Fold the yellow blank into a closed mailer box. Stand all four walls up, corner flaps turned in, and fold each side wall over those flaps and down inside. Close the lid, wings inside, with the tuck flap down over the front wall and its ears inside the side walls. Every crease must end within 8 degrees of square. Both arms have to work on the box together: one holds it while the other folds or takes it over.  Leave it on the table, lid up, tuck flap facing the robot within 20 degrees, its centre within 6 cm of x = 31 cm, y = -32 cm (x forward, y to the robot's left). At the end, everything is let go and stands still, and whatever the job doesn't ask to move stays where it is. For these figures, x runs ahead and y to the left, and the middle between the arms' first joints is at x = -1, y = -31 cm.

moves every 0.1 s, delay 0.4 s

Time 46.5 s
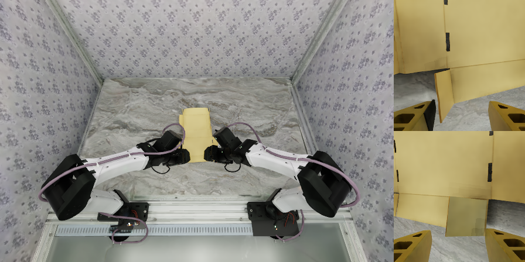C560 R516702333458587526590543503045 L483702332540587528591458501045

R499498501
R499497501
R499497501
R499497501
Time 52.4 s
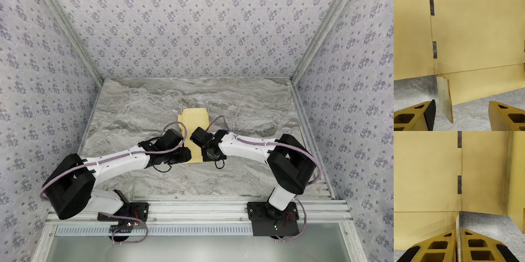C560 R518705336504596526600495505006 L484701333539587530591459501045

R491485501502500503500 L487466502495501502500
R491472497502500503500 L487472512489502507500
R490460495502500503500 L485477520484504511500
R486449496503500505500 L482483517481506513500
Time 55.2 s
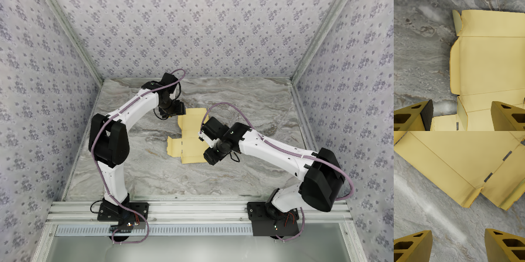C560 R517687330482596519571499570044 L475687382521594527597477504049

R471499510517473499500 L490505501499500503500
R471499510516474499500 L491505501
R470498510516474499500 L493504501
R471497510513480502500 L496503500
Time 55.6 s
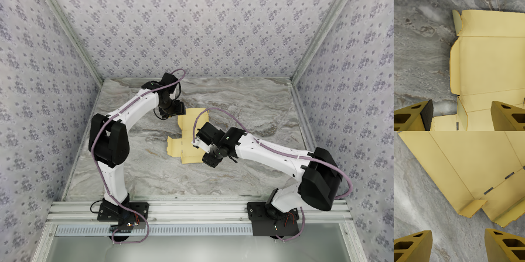C560 R514689330484595526550485585044 L475687382521594527597477504049

R472498509513480501500 L499502500
R471498509513479501500
R472497508512483502500
R474496507509488504500
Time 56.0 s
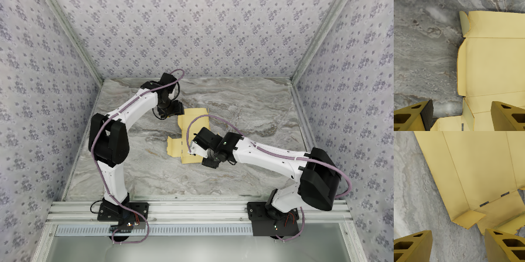C560 R512690331484593532527472592044 L473688383519595526598479504049

R476494507506493506500
R477494507505496507500
R477494506504497507500
R477494506503497508500
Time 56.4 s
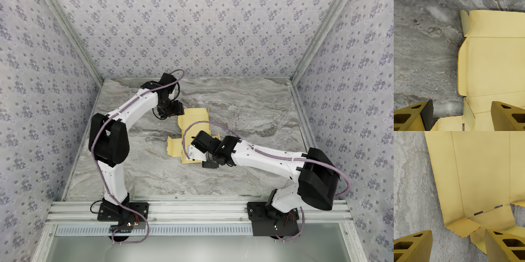C560 R510691331483592537509464593044 L473688383519595526598480504049

R477495505503497508500
R477495505503497508500
R478495505503498508500
R478495505503498508500
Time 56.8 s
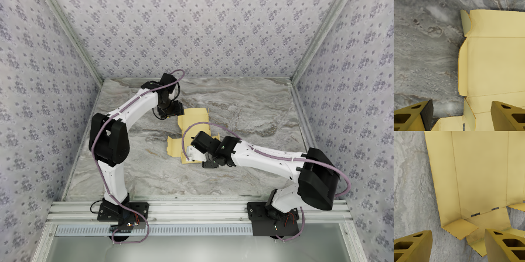C560 R510691331483591538506462592044 L473688383519595526598480504049

R478495505503498508500
R478495505503498508500
R478495505503498508500
R478495505503498507500
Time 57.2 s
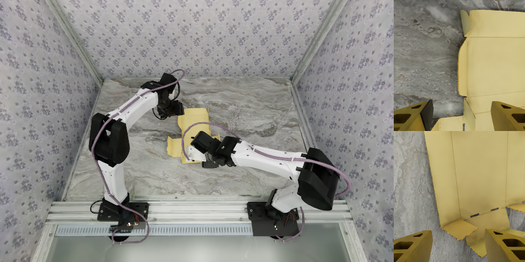C560 R510691332483591538506462592044 L473688383519595526598480504049

R478495505503498507500
R478494505502498508500
R478494505502498508500
R478494504502498508500
R478494504503498508500
R478494505502498508500
R478494505502498508500
R478494504502498508500
R478494504502498508500
R478494504502498508500
R478494504502498508500
R478494504502498508500
R479494504502498507500
R482494504502498507500
R486493504502499506500
R488492503502499505500
R490493503501499504500
R491493502501499504500
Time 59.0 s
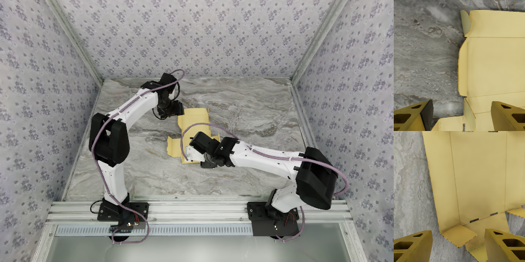C560 R508692332481590539506461592044 L473688383519595526598480504049

R491493502501499504500
R491493502501499504500
R491494502501499504500
R491493502501499504500
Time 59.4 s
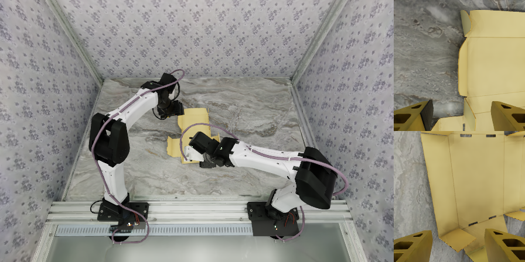C560 R507691332480589540506460592044 L473688383519595526598480504049

R492494502501499503500
R492494502501499503500
R492494502501499503500
R492494502501500503500
R493494502501499503500
R493494502501499503500
R493494502500500503500
R493494502500500503500
R493494502501500503500 L502514504
R493494502501499503500 L505528509
R493494502501499503500 L505528509
R493494502501499503500 L507534512
R493494502500500503500 L508537513
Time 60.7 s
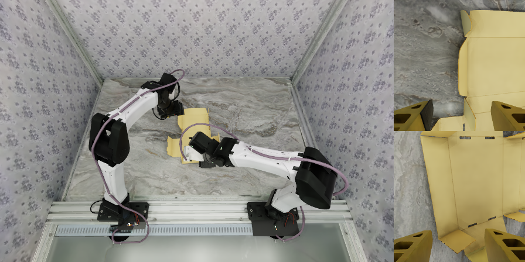C560 R506691333479589540506460592044 L473688383518595526598480504049

R493494502500500503500 L507531511
R493504501503500503500 L506533508
R494514500505501503500 L507530508
R495524498507501502500 L508522506502500499482
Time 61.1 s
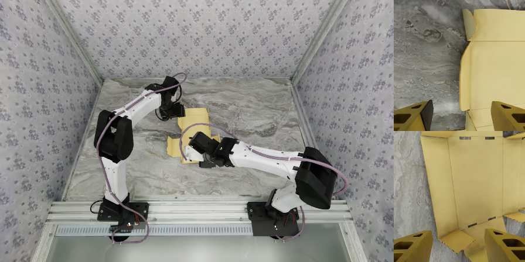C560 R506691333479589540506460592044 L474696385518595524598481504049

R500531498508503501500 L508515502502500499482
R500530502510505501500 L508507500502500499475
R499527505511506503500 L509503499502500499484
R498522507510506504500 L509503498501500499476
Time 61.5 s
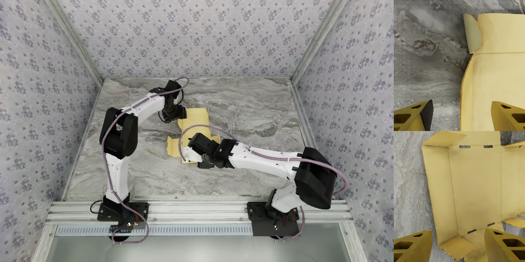C560 R504693332476588542505458591044 L475704388518595525598481504045

R498519508509506504500 L511502497501500499484
R498517509508506504500 L510502497
R499517508507506503500 L505505496
R501511506505505503500 L505505496
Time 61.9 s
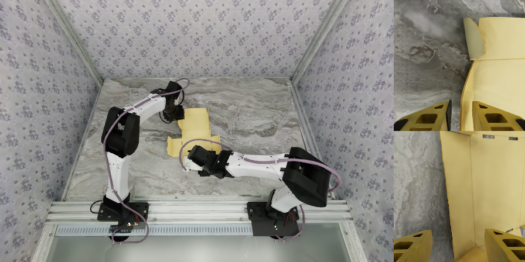C560 R505704329478585547504452588044 L476706389518595525598480504006

R504509504503505501500 L505505496
R508509508500504499500 L505505496
R508509513498503498500 L505505496
R508508517497503498500 L505505496
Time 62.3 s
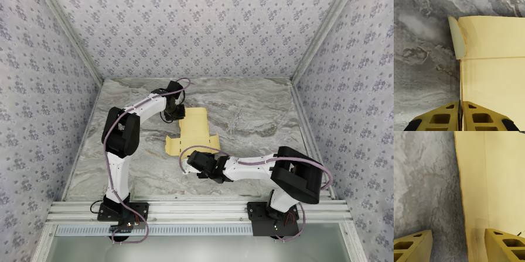C560 R502708331475581553507447584044 L477705390519595526598479503001

R507507519496501497500 L504505496
R506506515488498496500 L504505496
R504504511480495496500 L504505496
R503502506475493496500 L504505496
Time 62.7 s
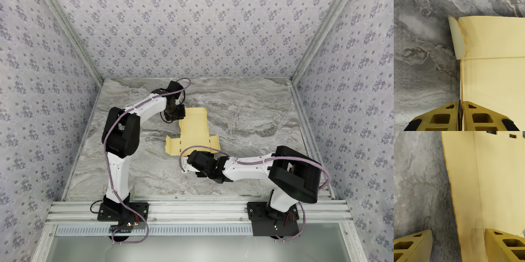C560 R502708333475580555510446584044 L477705390519595526598480503001

R503501500473491496500 L504505496
R505505492476491496500 L505505496
R507509487474491495483 L505505496
R508510485473491495483 L504505496
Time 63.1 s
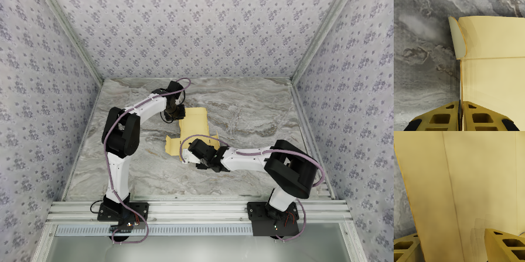C560 R503707341475584548510453588044 L477705390518595527598480504001

R506508487471491495490 L504505496
R506505488471491496500 L504505496
R507503487477493497486 L504505496
R507502485483495498487 L505505496
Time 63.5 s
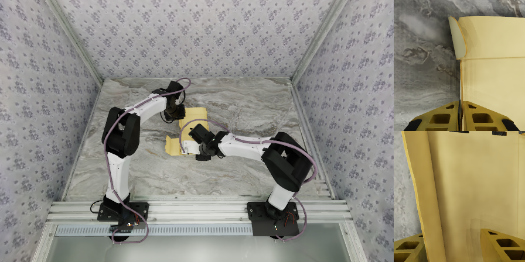C560 R502706343474592529504472596032 L477705390518595527598480504001

R506501487489497499480 L504505496
R505501490492498499486 L505505496
R505502493493499499500 L505505495
R503501496494500500500 L504505495
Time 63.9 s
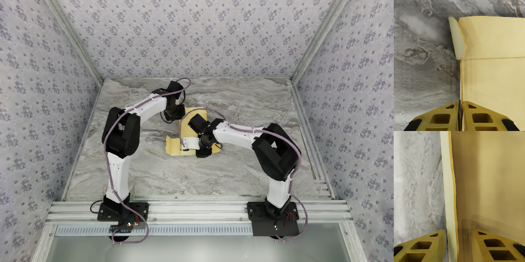C560 R501708343475597505497494600017 L477705390518595527598480505001

R503501495495500500500 L504505495
R503501495495500500500 L504505495
R504501495495500500500 L504505495
R504501495495500500500 L504505495
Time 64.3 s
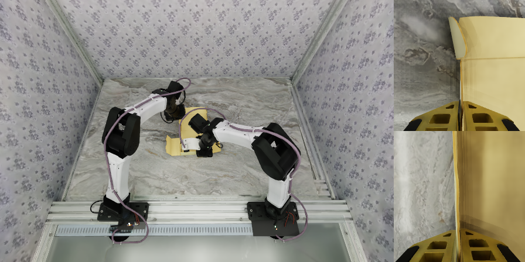C560 R502708341476597501495498600001 L477705390518595527598480505001

R504501495495500500500 L504505495
R503501495495500500500 L504505495
R504501496495500500500 L504505495
R503501495495500500500 L504504495
R503501495495500500500 L504504495
R503501495495500500500 L504504495
R503501495495500500500 L504504495
R503501496496500500500 L504504495
R503501496496500499500 L504504495
R503501496496500500500 L504504495
R503501496496500500500 L504504495
R503501495496500500500 L504505495
R503501495496500499500 L504504495
R503501495496500499500 L504504495
R503501496496500500500 L504504495
R503501496496500500500 L504504495
R503501495496500499500 L504504495
R503501496496500499500 L504504495
R503501496496500499500 L504504495
R503501496496500500500 L504504495
R503501496496500500500 L504504495
R503501495496500499500 L504504495
R503501495496500499500 L504504495
R502501496496500500532 L504504495
R501501497497500500532 L504504495
R501500498498500500519 L504504495
R501501500499500499500 L504504495
R504487500 L504504495
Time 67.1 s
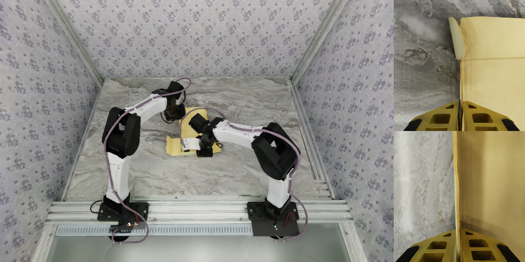C560 R502708341475597500495498600007 L477705390518595528598480505001

R508473500 L504504495
R512461499 L503504495
R517453497 L503504495
R515461498498508501500 L503504496
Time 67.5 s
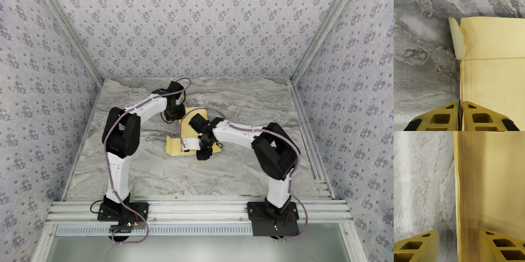C560 R502708341475597500495498600032 L477705390518594528598480505001

R511473499497515502500 L503504495
R508486500495522503500 L503504495
R506492502493526503500 L503504496
R505492504494528504500 L503504496
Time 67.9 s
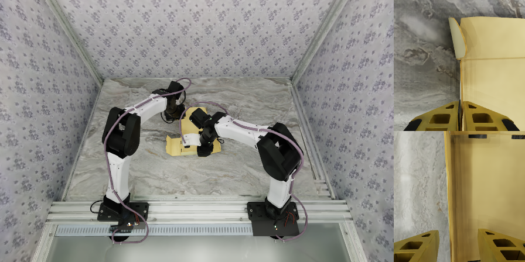C560 R503700343475597501495498600032 L477705390518594528598480505001

R504492505494529505500 L503504495
R502492506495530506500 L502504496
R501492508496531507500 L502504496
R501492509497531507500 L503504495
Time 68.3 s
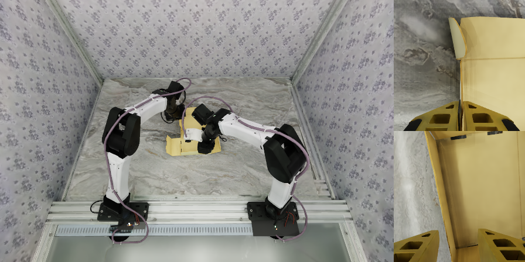C560 R504697344473596503512500599032 L477705390517594528598480505001

R501491511497531507500 L502504496
R501491512498531507500 L502504496
R501491513498531507500 L502504496
R502491513499531507500 L502504496
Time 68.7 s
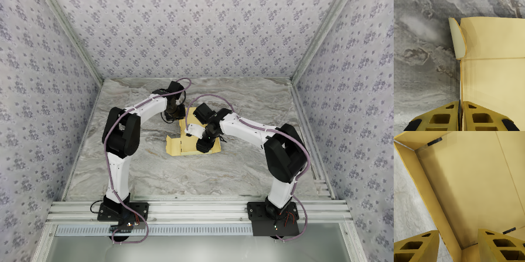C560 R505697346472596505537506593032 L477705390517594528598480505001

R503491514499531506500 L502504496
R503491515499532506500 L503504496
R503490516500532506500 L502504496
R504491516500532506500 L502504495
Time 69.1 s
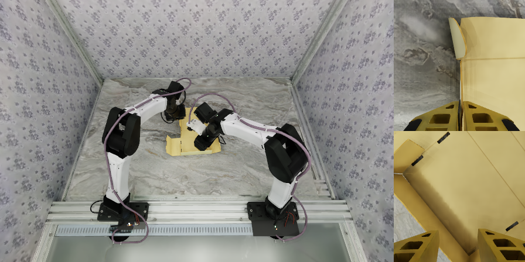C560 R504697348469595509560512579032 L477705390517594528598480505001

R504492516500532505500 L502504496
R504496512501525504488 L503504496
R504500509502517503488 L503504496
R503503506502510502494 L502504496
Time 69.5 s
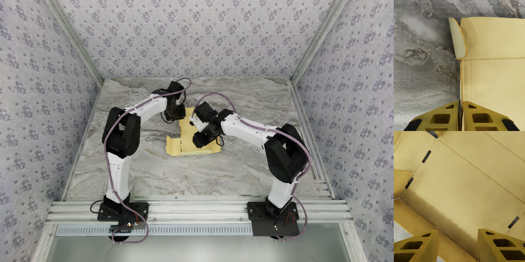C560 R503697351468594514578518561032 L477705390517594528598480505001

R503504504503507501500 L502504496
R502505504503505500500 L503504496
R503507504503505500500 L502504495
R503508504503504500500 L502504495
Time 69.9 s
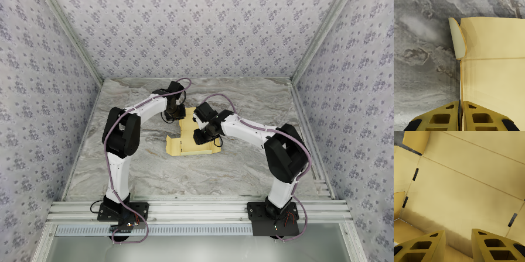C560 R503697353468593519587521544021 L477705390517594528598480505001

R503507503502504500500 L502504496
R503505503502504499500 L502504495
R502503503502504499500 L502504495
R503503503502504499500 L502504496
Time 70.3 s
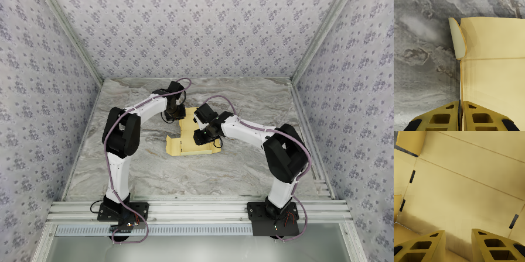C560 R503699353468593520588522542021 L477705390517594528598480505001

R503503503502503499500 L502504496
R503503502502503499500 L502504495
R503503502501503499500 L502504496
R504503502501503499500 L502504495
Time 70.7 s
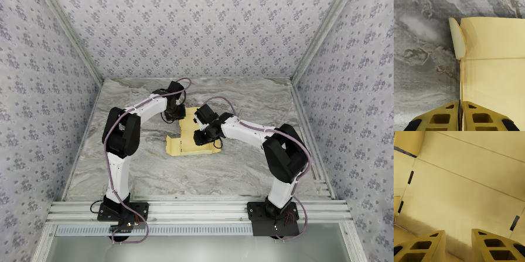C560 R503700354467592521588522542021 L477705390517594528598480505001

R504503502501503499500 L502504496
R504503502501503498500 L502504495
R504504502501503498500 L502504495
R504503502501503499500 L503504496
R504503502501503499500 L502504496
R504503502501503498500 L502504495
R504503502501503498500 L502504495
R504503502501503499500 L502504495
R504503502501503499500 L502504496
R504503502501503499500 L502504495
R503503502501503499500 L502504495
R504503502501503498500 L502504495
R503503502501503498500 L502504496
R503503501501503499500 L503504495
R503503501501503499500 L502504495
R503503501 L502504495
R503503501 L502504496
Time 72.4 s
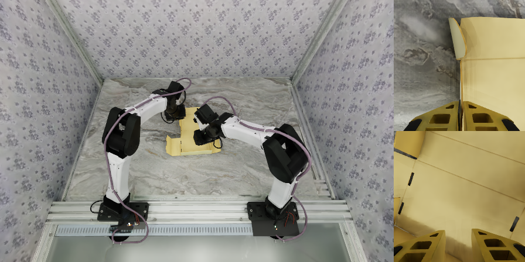C560 R503699354467592521588522541021 L477705390517594528598481505001

R503503501 L502504495
R501512501501502499480 L502505495
R498520500501501499480 L502504495
R496528500501501499494 L502504495
R494532499 L502504495
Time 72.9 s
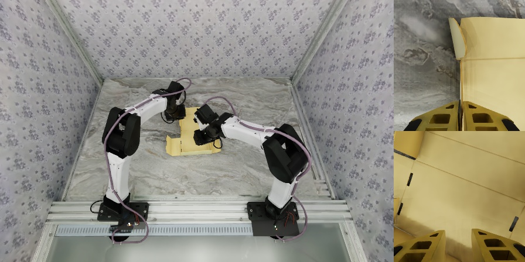C560 R503700354468592521589522541021 L477705390517594528598481505001

R494535499 L502504495
R495535500 L503504496
R501531497 L502504496
R506529493 L502505496
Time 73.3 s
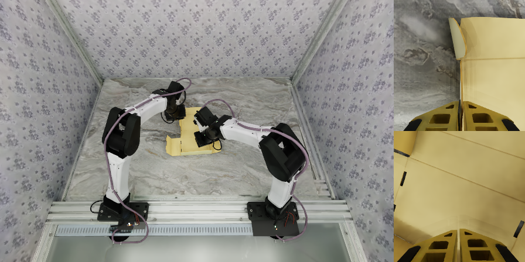C560 R503706353468592521589522541000 L477705390517594528598481505001

R513535486 L502504495
R517541481499502496500 L502504495
R516541481497501494500 L501492496502500500500
R516541482494501492500 L500479497506499500500
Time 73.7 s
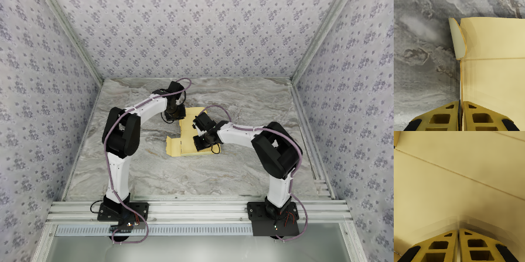C560 R502711353466591522588523542000 L477705390517594528598481505001

R517541482493501491500 L501471494509500500500
R517541481492502490500 L502464491512500500500
R517541481492501490500 L501460488513500500500
R518542480491501489500 L501457486513500499500
